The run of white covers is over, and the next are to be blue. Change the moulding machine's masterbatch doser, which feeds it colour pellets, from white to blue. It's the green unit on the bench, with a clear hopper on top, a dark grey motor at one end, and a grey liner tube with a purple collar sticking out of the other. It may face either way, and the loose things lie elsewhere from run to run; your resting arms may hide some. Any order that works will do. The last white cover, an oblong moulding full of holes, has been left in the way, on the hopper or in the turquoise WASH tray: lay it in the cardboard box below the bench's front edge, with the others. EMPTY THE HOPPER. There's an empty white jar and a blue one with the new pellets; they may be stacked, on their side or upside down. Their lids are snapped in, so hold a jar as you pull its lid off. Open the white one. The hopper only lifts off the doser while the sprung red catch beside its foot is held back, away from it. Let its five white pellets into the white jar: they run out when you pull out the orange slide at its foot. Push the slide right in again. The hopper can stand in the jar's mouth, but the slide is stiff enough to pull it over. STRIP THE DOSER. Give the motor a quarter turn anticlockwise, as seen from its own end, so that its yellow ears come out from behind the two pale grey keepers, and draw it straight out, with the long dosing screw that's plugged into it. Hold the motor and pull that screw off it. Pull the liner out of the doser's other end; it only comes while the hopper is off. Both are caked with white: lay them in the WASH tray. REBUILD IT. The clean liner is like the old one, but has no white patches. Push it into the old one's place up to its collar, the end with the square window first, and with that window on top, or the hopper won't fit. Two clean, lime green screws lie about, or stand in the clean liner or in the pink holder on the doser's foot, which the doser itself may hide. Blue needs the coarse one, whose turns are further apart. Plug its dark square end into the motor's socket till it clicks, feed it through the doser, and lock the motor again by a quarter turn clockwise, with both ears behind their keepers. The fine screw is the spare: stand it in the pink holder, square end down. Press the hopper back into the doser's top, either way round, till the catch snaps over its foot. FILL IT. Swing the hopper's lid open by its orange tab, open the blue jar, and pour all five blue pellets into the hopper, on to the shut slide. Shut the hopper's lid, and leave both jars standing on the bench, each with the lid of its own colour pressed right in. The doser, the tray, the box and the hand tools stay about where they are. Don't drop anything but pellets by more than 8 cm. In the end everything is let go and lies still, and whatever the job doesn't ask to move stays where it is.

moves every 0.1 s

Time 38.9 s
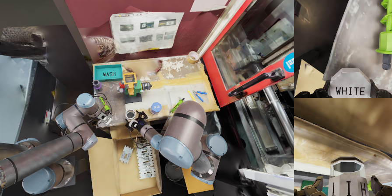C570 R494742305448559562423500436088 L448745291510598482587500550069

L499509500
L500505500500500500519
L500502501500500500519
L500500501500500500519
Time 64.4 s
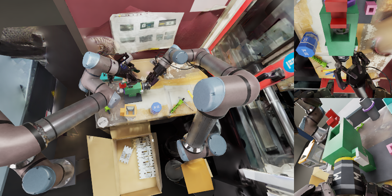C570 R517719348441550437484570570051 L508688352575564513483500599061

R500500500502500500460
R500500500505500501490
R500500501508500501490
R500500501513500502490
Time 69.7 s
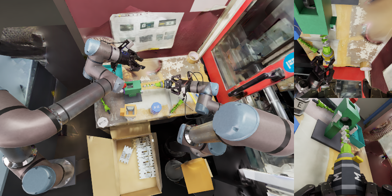C570 R555719357425556535487436575051 L512680370582556513481505598051

R504483502503499498490
R499462504511496494490
R495444506518494491490
R488421511532489486490
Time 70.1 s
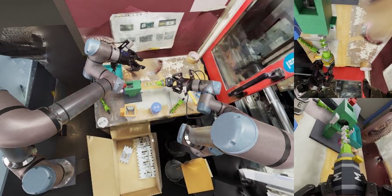C570 R556712358427556538483431570051 L512680370582556513481505598051

R482404515543486481490
R471396523553484480490
R461392530559483479490
R450415538556484483490
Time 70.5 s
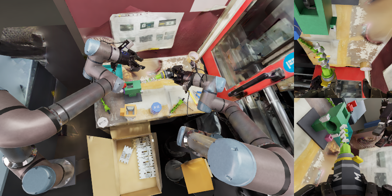C570 R550689364430551550463414535051 L512680369582556513481505598051

R442439544550486487490
R447468539537490491490
R455489532526493495490
R469498521516496498490
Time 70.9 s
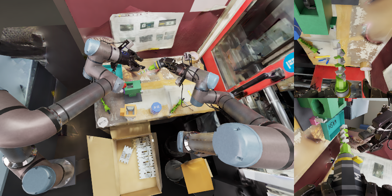C570 R538678374429539559453412501051 L512680369582556513481505598051

R481502512509498499490
R489501506505499500490
R495501503
R497500501
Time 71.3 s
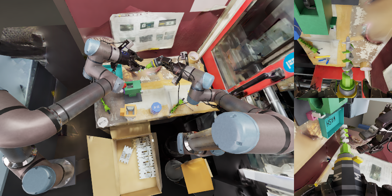C570 R535679376428536560453412496051 L512680369582556513481505598051

hold
hold
hold
hold
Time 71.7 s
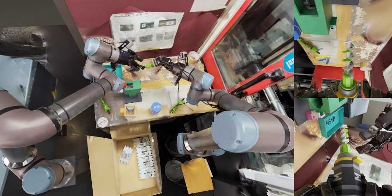C570 R534679376428535560453412495051 L512680369582556513481505598051

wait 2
L506504501498499498500
L511508501496499496500
L522515503496498496500
L532521504496499496500
L532521504497499498500
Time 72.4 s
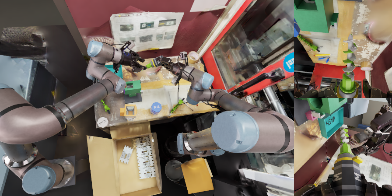C570 R534679376428535560453412495051 L515682370583554513480508598051

L530519504
L522514503
L514509502
L508505501500500500460
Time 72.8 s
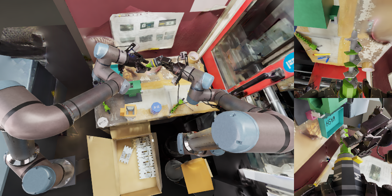C570 R534679376428535560453412495051 L522686371584553512479510597051

L505503500500500500460
L502502500500500500460
hold
L499500500500500500464
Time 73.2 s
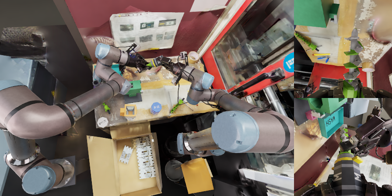C570 R534678376428535560453412495051 L523687371584553512479510597026

L499500500500500500475
L496501499500500500475
L493503498500500500475
L489506497
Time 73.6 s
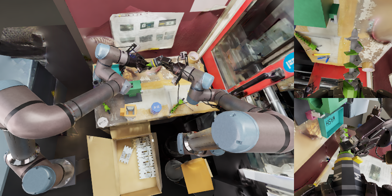C570 R534678376428535560453412495051 L523687371584553512479510597026

L485508496
L480511495
L476512494
L473514493
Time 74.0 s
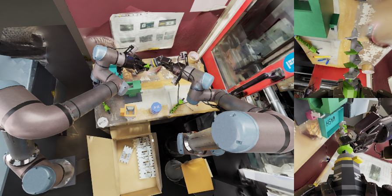C570 R534679376428535560453412495051 L519690370584553512479510597026

L471515492
L467517492501500501490
L463519492502499501490
L450526499506499505490
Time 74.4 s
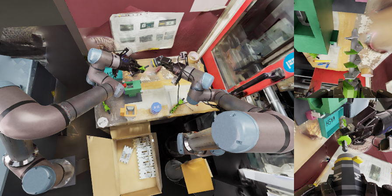C570 R534679376428535560453412495051 L512694368583554513479510597026

L437532507509498509490
L425537520512498516490
L416541532515497521490
L411543541516498526490
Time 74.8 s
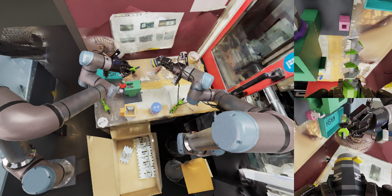C570 R534679376428535560453412495051 L497702371578560518477500597026

L408543548517499529490
L409546550516501530490
L410549552515502531490
L423552545512503527490
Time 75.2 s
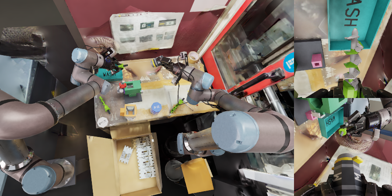C570 R534679376428535560453412495051 L476713383562573529479481596026

L434558538509503524490
L454552526505503517490
L469544517503502512490
L482531509502501507490
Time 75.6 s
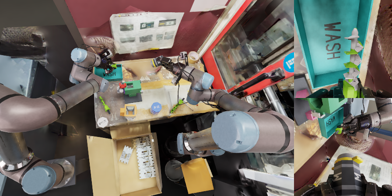C570 R534679376428535560453412495051 L461727392548581533486470594026

L490519505501501504490
L495510503
L497505501
L498502501
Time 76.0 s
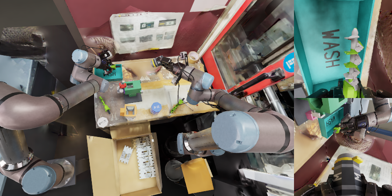C570 R534679376428535560453412495051 L460730393546582533487469594026

hold
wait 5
L501502502498498501490
L502503505497497502490
L502518505497497502490
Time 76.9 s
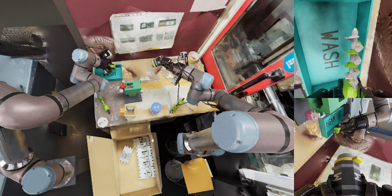C570 R534679376428535560453412495051 L459731394545583533486470594026

L502532503498497502490
L502536501
L501535500
L501530499
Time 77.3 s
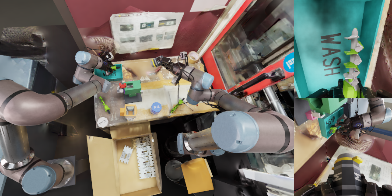C570 R534679376428535560453412495051 L459738394544584533485471594026

L500525498
L500517498
L500511499
L500506499499500500514
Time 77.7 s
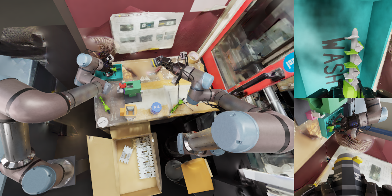C570 R534679376428535560453412495051 L459742394543584533485471594026

L500503499499500500511
L500502499500500500511
L501501499500500500511
L498495497500500500505
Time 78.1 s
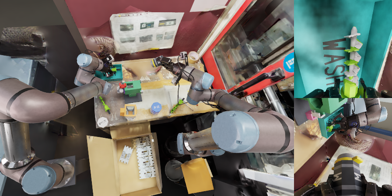C570 R534679376428535560453412495051 L459743394543584533485471595037

L494488495
L486474489
L480459484
L475445476499500499534
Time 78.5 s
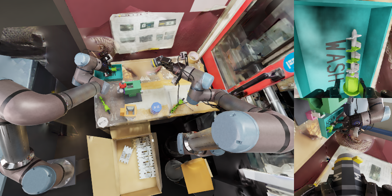C570 R534679376428535560453412495051 L457738392543584532485471595036

L473436469498500499534
L482431451495500497534
L492428435492500496533
L506431421488500495520
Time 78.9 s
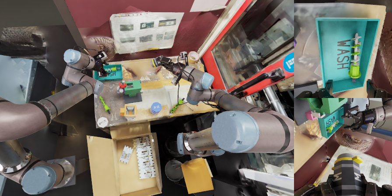C570 R534679376428535560453412495051 L452722382545584529484475596067

L517435411485500494506
L526441404484500494500
L532445400483500494500
L538461407485500495500
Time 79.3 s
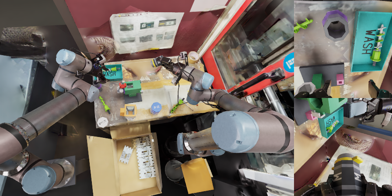C570 R534679376428535560453412495051 L458708360549585518483488598070

L542475414486500496500
L538492437490500497500
L532505457493500498500
L521507475495500499500
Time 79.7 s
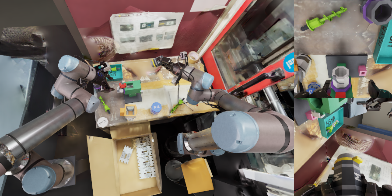C570 R534679376428535560453412495051 L466704344551585511483498599070

L513506487
L507504493
L504502496
L502502498
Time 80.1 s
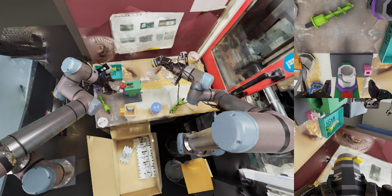C570 R534679376428535560453412495051 L469705341552585509483500599070

hold
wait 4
L503507500
L507514499501499500500
L514527500
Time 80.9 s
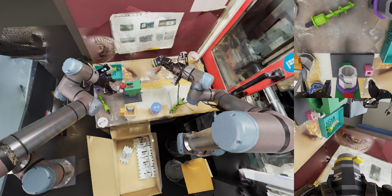C570 R534679376428535560453412495051 L470707341552585509483500599070

L520536502
L520536503
L519533503
L513523502
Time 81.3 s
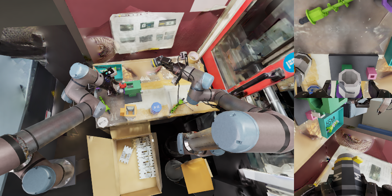C570 R534679376428535560453412495051 L474715341552585510482500598070

L508515501
L504508501500500500460
L502504501500500500460
L501502500500500500460
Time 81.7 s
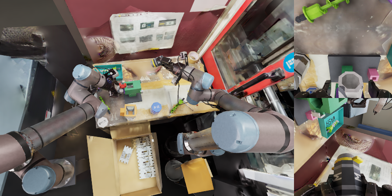C570 R534679376428535560453412495051 L476718342552585510482500598063

hold
L501501500500500500460
L500500500500500500460
L496500499500500500460
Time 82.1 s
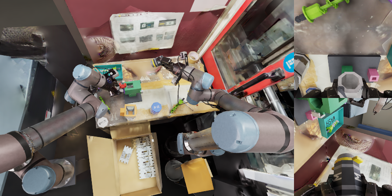C570 R534679376428535560453412495051 L476718342552585510482500598043

L493500499500500500460
L487500497
L481500496
L474500495
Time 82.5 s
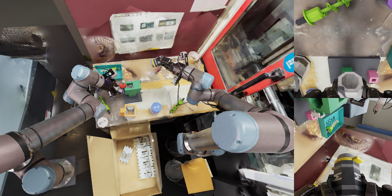C570 R534679376428535560453412495051 L474718341552585510482500598043

L469500494
L465499493
L463499493
L462498493
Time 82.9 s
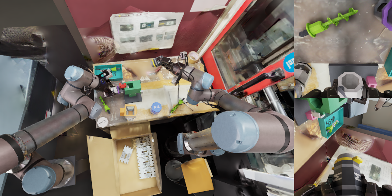C570 R534679376428535560453412495051 L466718340552585510482500598043

L461498492
L460498492
L459498492
L453489501
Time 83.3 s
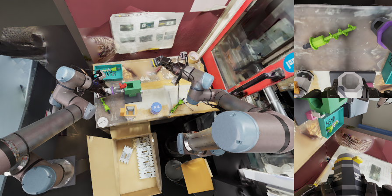C570 R534679376428535560453412495051 L456718338552585510482500598043

L447480509502501500490
L448470533504501500490
L450462555506502501490
L457467578507503501490
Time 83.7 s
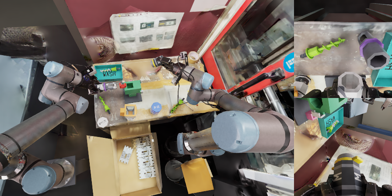C570 R534679376428535560453412495051 L446714342551585511483498598043

L462476593508503502490
L468498599508503502490
L471518601508503503490
L477539585507503502490
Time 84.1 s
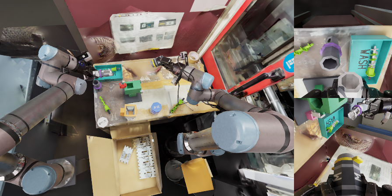C570 R534679376428535560453412495051 L438710364550585515485491599043

L481554568506503502490
L487553546505502502490
L491547529503501501490
L495533516
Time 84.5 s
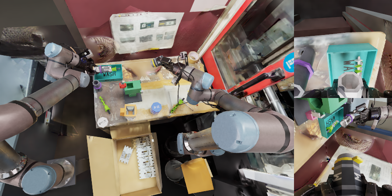C570 R534679376428535560453412495051 L434722380549585518488487598043

L497520509
L498510505
L498504503
L499501502
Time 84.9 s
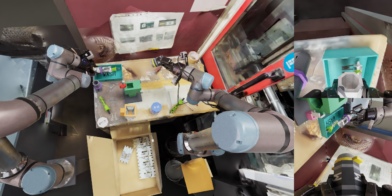C570 R534679376428535560453412495051 L433727382549585518488486598043

hold
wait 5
L504500499502501502490
L509501498503501504490
L509515498503501504490
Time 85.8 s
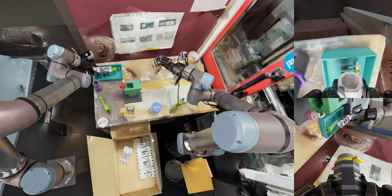C570 R534679376428535560453412495051 L433727382549585519488485598043

L508529498502500503490
L505534498
L503536498
L501531498
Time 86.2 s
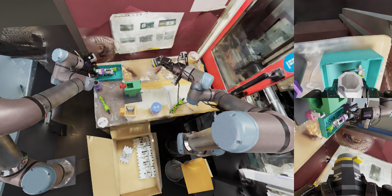C570 R534679376428535560453412495051 L435734382547586521489483598043

L501525498
L500518498
L500512498
L500507498500500500514
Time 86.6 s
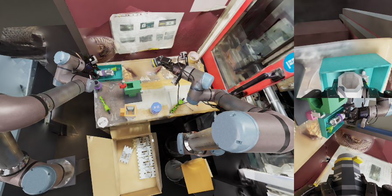C570 R534679376428535560453412495051 L435738382547586521488483598043

L500504499500500500510
L500502499500500500510
L500501499500500500510
L497494498500500500506
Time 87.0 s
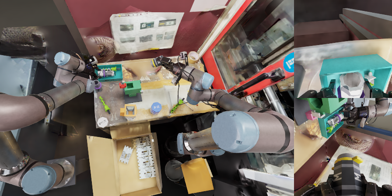C570 R534679376428535560453412495051 L435739381547586521488483598053

L494487497
L486472494
L478457491
L474445485496496499489
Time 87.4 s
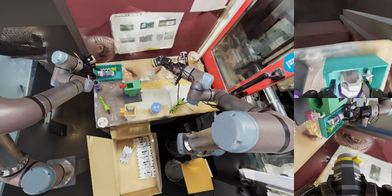C570 R534679376428535560453412495051 L432734380546586521488483598053

L471437480493492498489
L480437463482480496489
L490440447473468494490
L503452435465457494500
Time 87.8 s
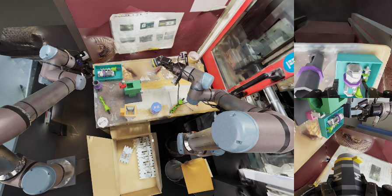C570 R534679376428535560453412495051 L427720373546587516474496597042

L513464428459450494500
L520477426456445496500
L523487427454443498500
L525496429454441501500
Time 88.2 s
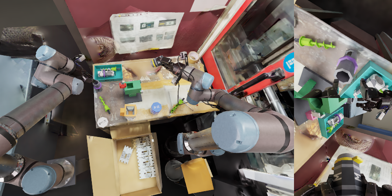C570 R534679376428535560453412495051 L431714355545589505436528572042

L525502430454440504500
L526510432455440507500
L526516433455439509500
L527527434457440512500
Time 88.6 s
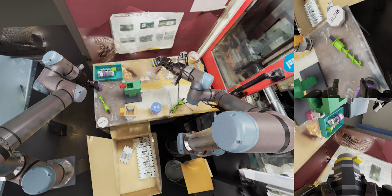C570 R534679376428535560453412495051 L437716339541591491411542518042

L528536435458440515500
L526545443463447515500
L525550450468454515500
L520545464476466512500
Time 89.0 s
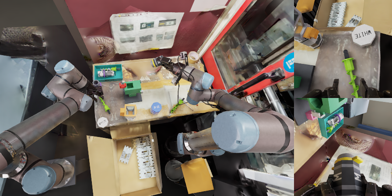C570 R534679376428535560453412495051 L443726325537591480411528465042

L516538474483476509500
L510526484490485505500
L506515491494491503500
L504508496497495501500
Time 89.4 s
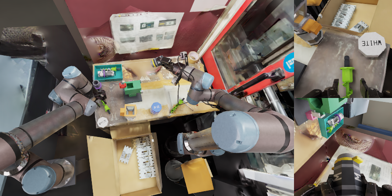C570 R534679376428535560453412495051 L446734320535591476416518449042

L502503498
hold
hold
hold
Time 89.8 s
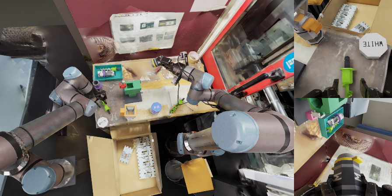C570 R534679376428535560453412495051 L447735320535590475417518447042

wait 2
L503505499500501499500
L506511497500500498500
L511522495
L514531492
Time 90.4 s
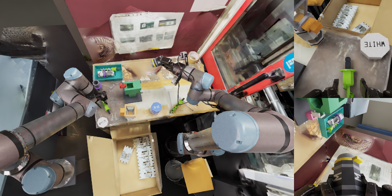C570 R534679376428535560453412495051 L448736319536590475417519447042

L514531492
L512529492
L509521494
L505514496
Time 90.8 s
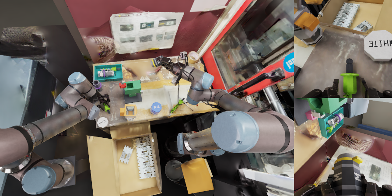C570 R534679376428535560453412495051 L451744317537590475417519447042

L503508498499501499460
L501504499499501499460
L501502499500501499460
hold
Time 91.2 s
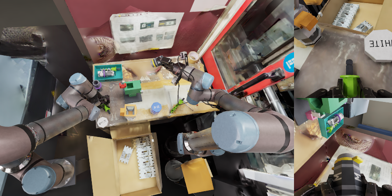C570 R534679376428535560453412495051 L451745317537589475417519447028

L500494500500500500472
L500487500500500500475
L500474500500500500475
L501461501500499500475
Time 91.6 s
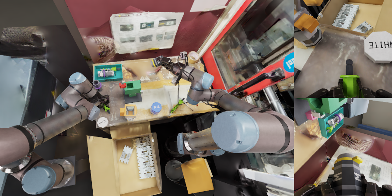C570 R534679376428535560453412495051 L452743316537589474417520447025

L505442505
L508427508500497500490
L516413516500495500490
L523404521500493500490
